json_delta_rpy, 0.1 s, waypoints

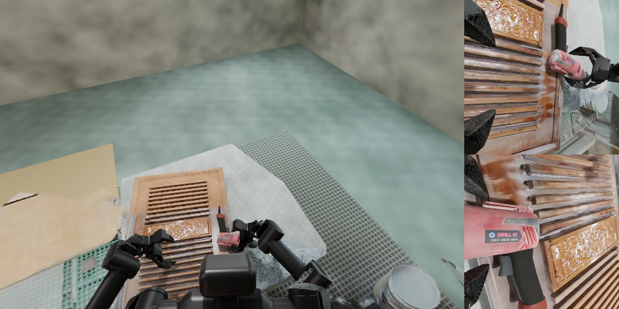R 433 -9 115, 7 65 -76, 99 -10 0, 95. L 322 245 252, 14 -61 -78, -98 -21 0, 95. Camera -106 -18 1414, 68 -1 -73, -2 -100 0

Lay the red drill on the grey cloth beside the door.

{"right": {"position": {"x": -6.2, "y": -7.5, "z": -11.3}, "rotation": {"roll": -1.2, "pitch": 1.1, "yaw": -0.2}}, "left": {"position": {"x": -0.2, "y": -0.2, "z": -0.4}, "rotation": {"roll": 0.2, "pitch": 0.3, "yaw": 0.6}}}
